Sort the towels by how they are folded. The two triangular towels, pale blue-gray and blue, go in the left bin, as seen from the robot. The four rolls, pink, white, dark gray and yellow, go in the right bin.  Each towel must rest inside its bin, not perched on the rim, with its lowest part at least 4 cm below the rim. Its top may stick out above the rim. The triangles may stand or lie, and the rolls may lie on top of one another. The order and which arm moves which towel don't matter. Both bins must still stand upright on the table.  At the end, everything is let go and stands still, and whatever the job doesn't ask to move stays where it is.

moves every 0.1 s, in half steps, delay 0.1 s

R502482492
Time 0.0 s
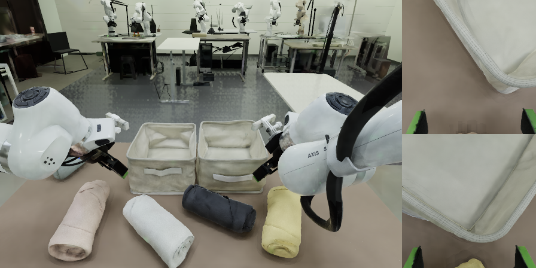C529 R550616396481584550581485556086e596507271 L435617400518586547584511447087e389506277

R505464485
R495430464497494501500
R482414449495488502500
R438422439488476503500
R408442441484468501500
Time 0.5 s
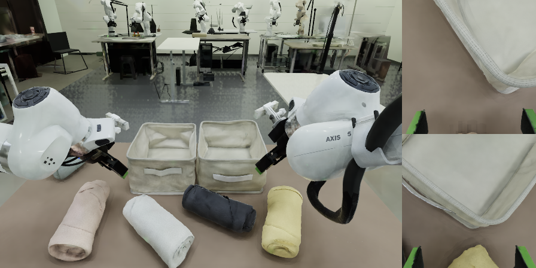C529 R547602389477585547578487562086e601509260 L435617400518586547584511447087e389506277

R382476450481462502500
R382492459481460502500
R399518470482464500500
R414530477485472499500
R453540487492484498500
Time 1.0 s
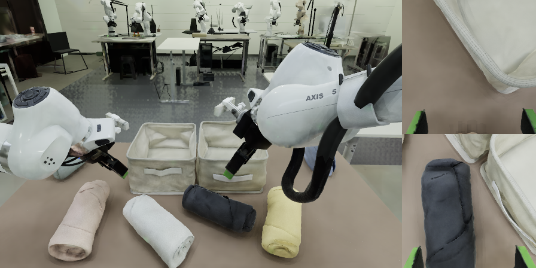C529 R520599377465591524553498585086e603508265 L435617400518586547584511447087e389506277

R477542493497492501500
R497522501
R498508499
R498494499
hold
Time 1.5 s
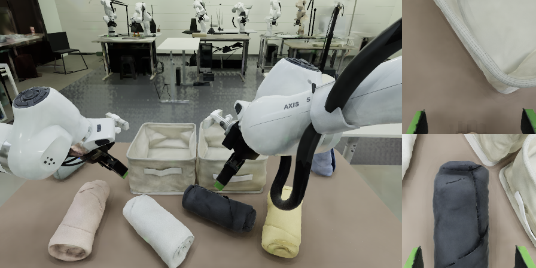C529 R515606376464591520549500587086e600507271 L435617400518586547584511447087e389506277

hold
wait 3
R496518498
R492534498500502500500
R485568499
R482586500500504500500
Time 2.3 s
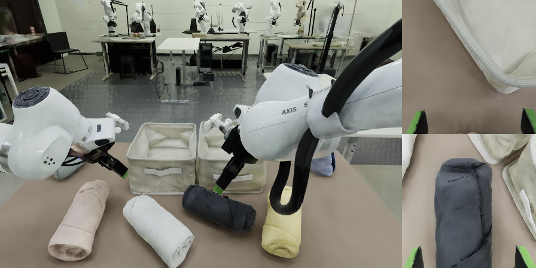C529 R515610375464591520549501587086e599507273 L435617400518586547584511447087e389506277

R487588498
R493576501
R496554500
R497542501
R499532502
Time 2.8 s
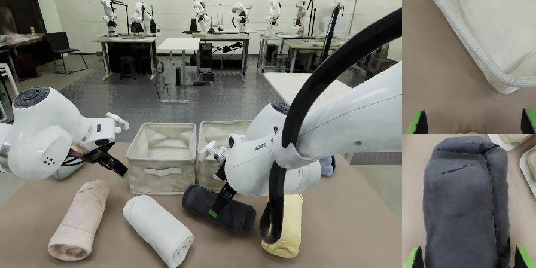C529 R513629374465592520550501586086e590508283 L435617400518586547584511447087e389506277

R501530503
R501520503
R499508502
hold
hold
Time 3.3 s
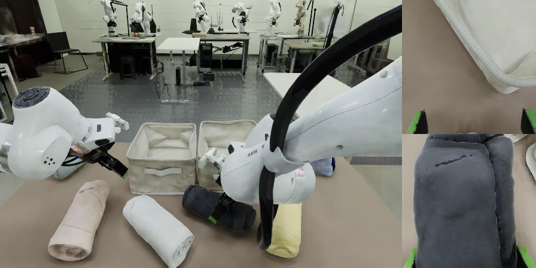C529 R513634374465591520550501586086e588508286 L435617400518586547584511447087e389506277

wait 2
R500500500500502500460
R500500500500502500460
R500500500501500498460
R500500500501500498460
R501504498500500500460
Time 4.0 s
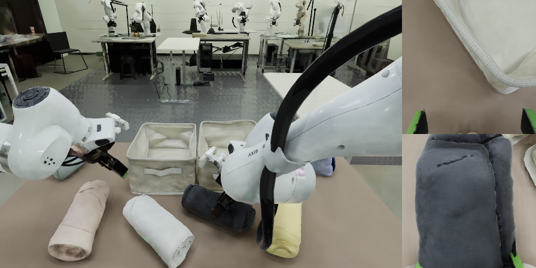C529 R513633374465591520551500586068e588508286 L435617400518586547584511447087e389506277

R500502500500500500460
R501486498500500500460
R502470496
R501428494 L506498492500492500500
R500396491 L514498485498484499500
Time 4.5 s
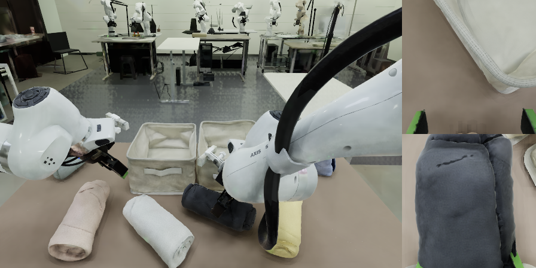C529 R513630374465591520551500586068e590508283 L435617400518586547584511448087e390506276

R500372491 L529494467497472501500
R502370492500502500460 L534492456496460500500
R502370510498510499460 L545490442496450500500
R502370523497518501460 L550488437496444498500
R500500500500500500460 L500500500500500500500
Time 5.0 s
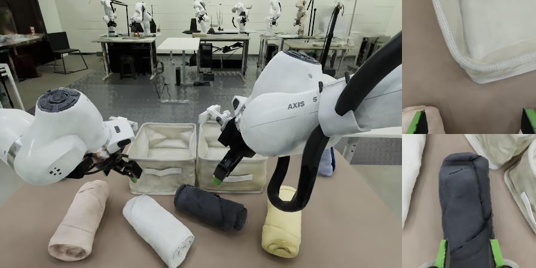C529 R513598373465591522555501583035e601508268 L445616389504588547597507478087e397507267

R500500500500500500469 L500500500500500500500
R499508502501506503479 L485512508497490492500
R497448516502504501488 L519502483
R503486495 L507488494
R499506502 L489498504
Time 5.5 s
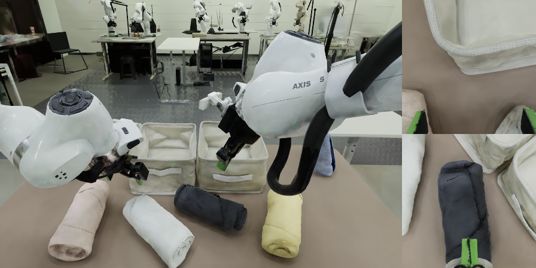C529 R513595374466591522557502582000e602508266 L447616387502588547598506484087e399508264

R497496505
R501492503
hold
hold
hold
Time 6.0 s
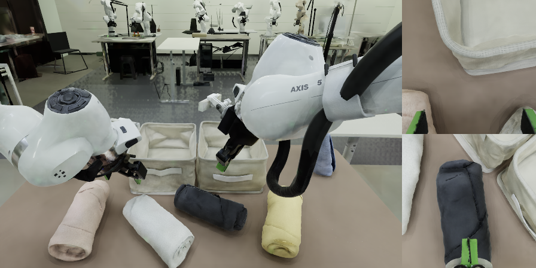C529 R513595374466591522557501582000e601508267 L446616387502588547598506484087e399508264

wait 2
R493520501500496500540
R486538502500494500540
R475564506500492500540
R472574509500492500540
R477576507500492500540
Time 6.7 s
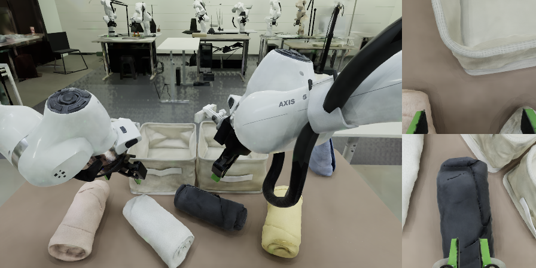C529 R510604374466592521553501585025e598507271 L446616387502588547598506484087e399508264

R482574505502494501540
R490574502502496501540
R493578501499498502540
R496564503499500502531
R498550504501500503522
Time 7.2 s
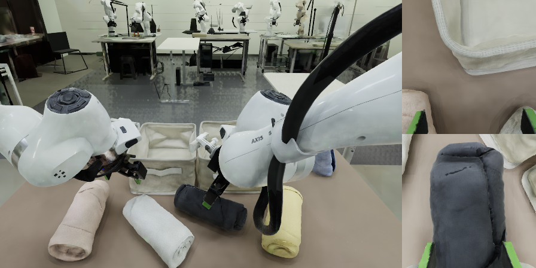C529 R508624374466592519550501587069e590508282 L446616387502588547598506484087e399508264

R498536499502500501513
R498536499
R498522504
R498508504
R497496501
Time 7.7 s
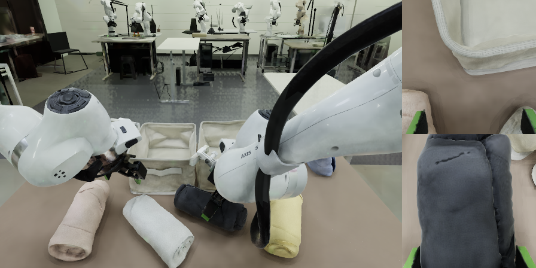C529 R508632374466592520550500586086e586509287 L446616387502588547598506484087e399508264

hold
hold
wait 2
R497510505
R495518506501500503500
R495516506
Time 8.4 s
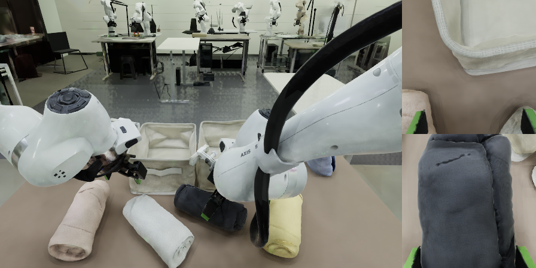C529 R508632375465592519550501586086e586509287 L446616387502588547598506484087e399508264

R496506503
hold
hold
hold
hold
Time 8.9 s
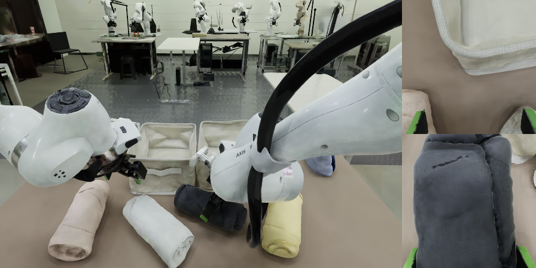C529 R507634375464591520550501586086e584509289 L446616387502588547598506484087e399508264

hold
R502500501500500500460
R502500501500500500460
R500500500500500500460
R500500500500500500460
R500504500500500500460
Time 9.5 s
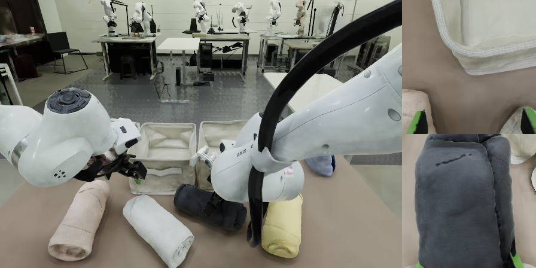C529 R507633375464591520550501586068e585509288 L446616387502588547598506484087e399508264

R500502500500500500460
R500486496500500500460
R500470491
R501428480
R500396476
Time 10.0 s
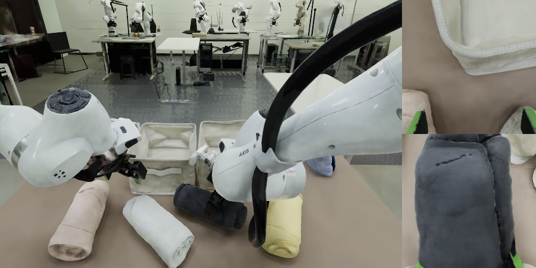C529 R507630374464591520550501586068e587509285 L446616387502588547598506484087e399508264

R502372468
R501370465
R502382490498508499490
R506398516497518501490
R510432567496532503490
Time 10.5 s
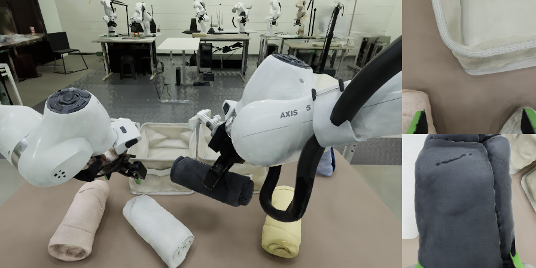C529 R507600368464591521554502584068e599508269 L446616387502588547598506484087e399508264

R511452594496542505490
R513466621494552504490 L508498493500492500500
R513466630493556506490 L515498483500484500500
R514472633495558506490 L532494466498470499500
R514484633496558509490 L539492459496458498500
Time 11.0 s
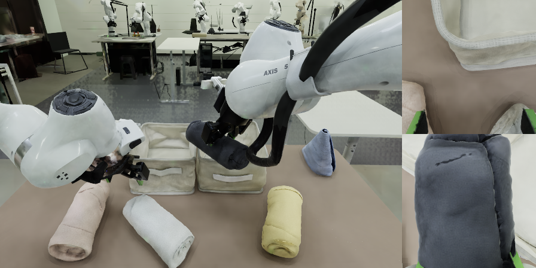C529 R512590396471591530585509553068e592508279 L448616385499589546600505492087e401509261

R513498630498556508490 L552490447496448498500
R511504631500556509490 L557488441496442498500
R511506612501548507490 L557488436497440496500
R508504595501540507490 L558486439497440496500
R506500563502528505490 L549490448497446496500
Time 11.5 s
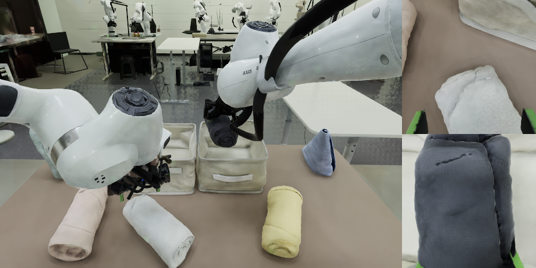C529 R516592427481590539598518506068e584511299 L461614369481590538591502541087e407512254

R504496544501518503490 L548490454497452496500
R499494520502508501490 L534494470499466497500
R500490509 L525496481499478497500
R499490502 L511500492501490498500
R500490500 L504500500
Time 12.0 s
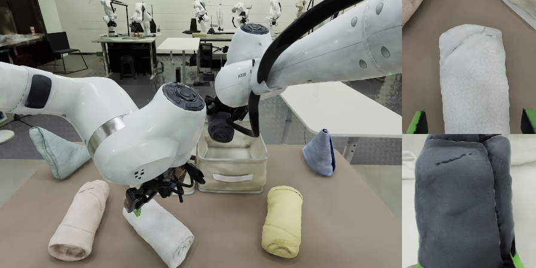C529 R517593434484590542598519496068e582514305 L470612359472591529573501568087e412513255

R502492501
R500492500 L500498504
R500494500
hold
hold
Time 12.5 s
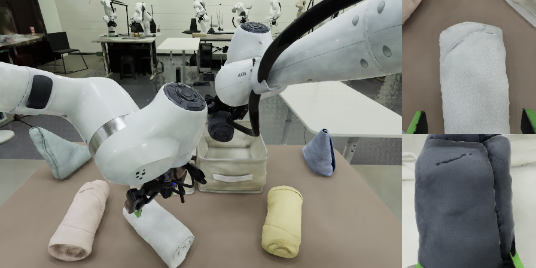C529 R517593434484589542598519496068e582514305 L471612359472591529573501568087e413513255

hold
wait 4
R500522500 L500520500
R500544500 L501540498
R499580502 L501570498500498500500
R496600505 L502584501
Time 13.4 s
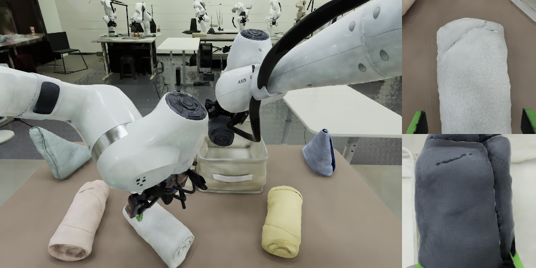C529 R517598434485589542598519495068e582515306 L471617359472591529573501569087e414513258

R496610503 L504572502500498500500
R496606503 L504552502
R499584502 L502534501
R499566502 L501534498
R499546502 L498522499
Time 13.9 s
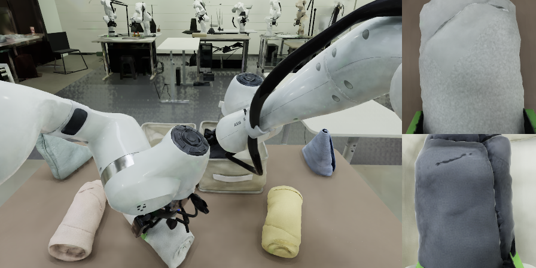C529 R517624434484589542598519496068e578519314 L472632359471591529572501570087e417512266

R499536502 L499508502
R498520504
R498506504
hold
hold
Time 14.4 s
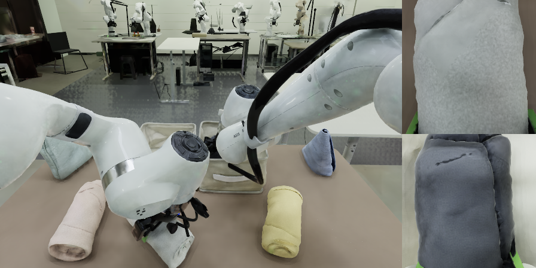C529 R516630434484589542598519496068e577521317 L472634359472591529572500570087e418512267

hold
hold
R500500500500500500519 L498500499500498500460
R500500500500500500519 L498500499500498500460
R500500500500500500519 L500500500500500500460
R500500500500500500512 L500500500500500500460
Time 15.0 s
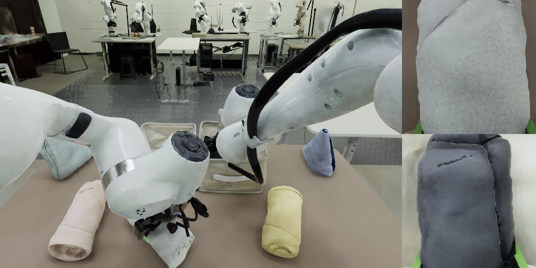C529 R516630434484589542598519496078e577521317 L471633359471591529571501570073e418512267

R503482495 L498502499500500500460
R505466489 L498502499500500500460
R511430472 L498502499500500500460
R514412460
R524398445498502499500
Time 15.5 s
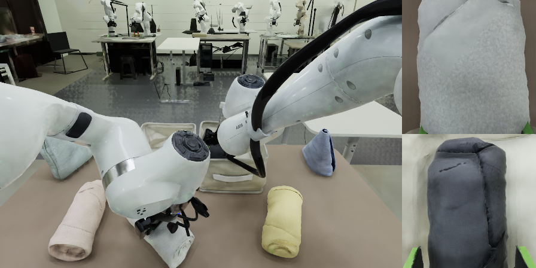C529 R518620431485589543598519495086e579517311 L472633359471591529572500570069e418512267

R532400438496504498500
R543416423497506496500 L498486499
R548428412498508495500 L498470499
R560450402499512493500 L500432500
R566462399500514491500 L504402500
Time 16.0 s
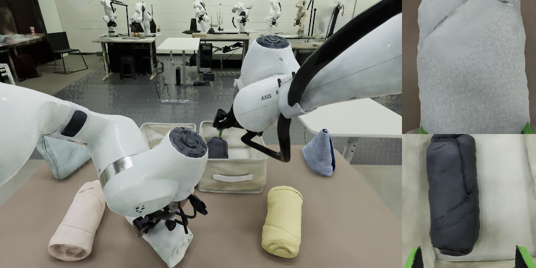C529 R528597413490590542598516489086e590509287 L471630359471591529571501570069e417512265

R571482397498514490500 L509376504
R573492397499514488500 L514370509500502500490
R573502397499514488500 L526372525499508497490
R573504397498514490500 L536378537499512497490
R572524399498514490500 L554402559502518496490
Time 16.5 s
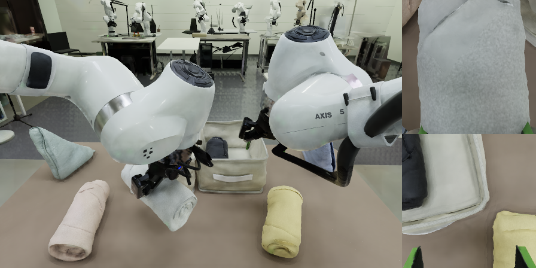C529 R546593387504591541597507476086e600509259 L475601363473591531574499567069e413513258

R570538405498514490500 L567420574504524497490
R550568428499510493500 L580450589503528495490
R534582452500506496500 L583468595503528495490
R515574483 L579488586502524496490
R505536498 L553488561504514497490
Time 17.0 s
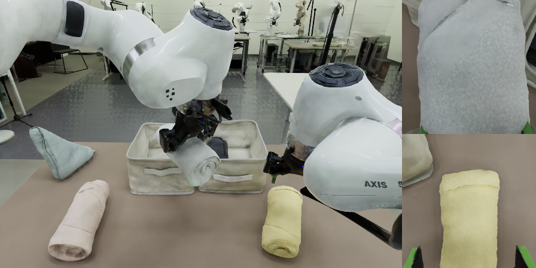C529 R560606368513591538594501467086e605515242 L493587382485591537588495548069e411510280

R498522504 L553484561504516495490
R499516502 L538486545505512498490
R500514500 L559496561503516495490
L567498587503524495490
L589502607503528493490
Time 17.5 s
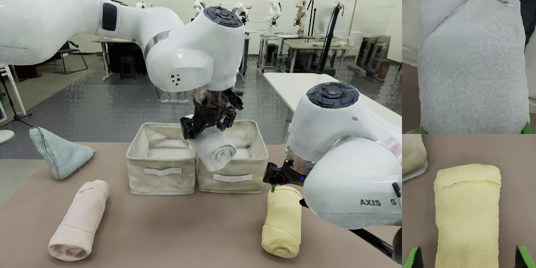C529 R560611368513591539594501467086e603514243 L507586396495591541594490533069e404516314

L584512607503528495490
L583506604503528495490
L583504599503528495490
L576514592502524496490
L568516585502522496490
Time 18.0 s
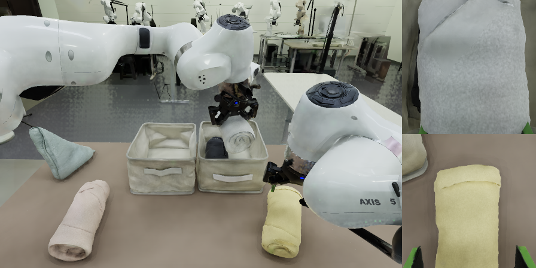C529 R560611368513591539594500467086e603514243 L529590421512590541599484506069e415534335

L546506562502514496490
L530498545501508498490
L509498522
L501496512
L496498505
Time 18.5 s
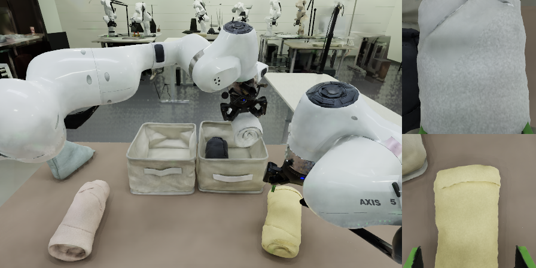C529 R560611368513591539594500467086e603514243 L539593432519590539598481495069e427547340

L493498506
L495500506
L495500506
L496498503
hold
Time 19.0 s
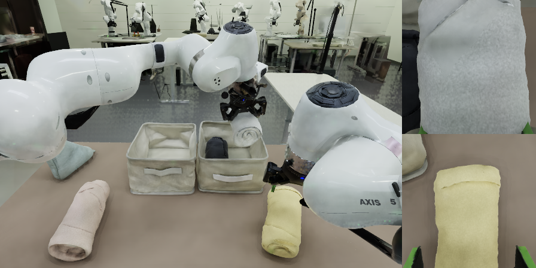C529 R560611368513591539594500467086e603514243 L539593432519590540598482495069e427548340

hold
hold
hold
R496520498 L500522500
R494542495 L500544500
R491572496 L502580501
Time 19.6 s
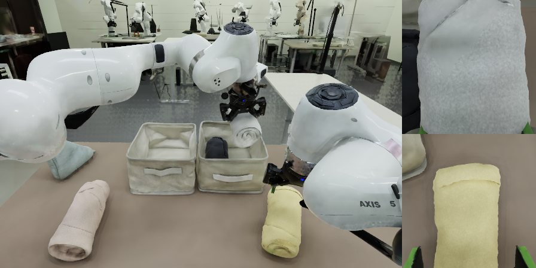C529 R560613367513591539594500467086e602514244 L538595432518590540598482496069e427548340

R492584498 L500600504
R495570502 L499608502
R496550503 L500606500
R498534504 L500582500
R498536499 L501564503
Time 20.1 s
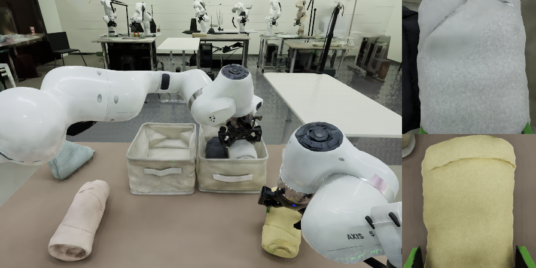C529 R559630366513591539594500467086e596510252 L538620432518590540598482496069e425552344

R497524501 L501542503501502498490
R496508503 L500536500
R496498503 L500520500
L499508502
L498504499
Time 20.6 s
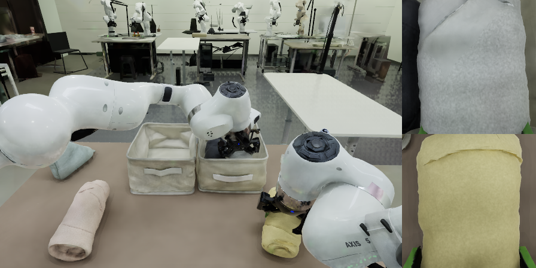C529 R558633366513591539594501467086e593510256 L538629433519590540598481495069e425555345

L498504499
L498504499
L498504499
hold
hold
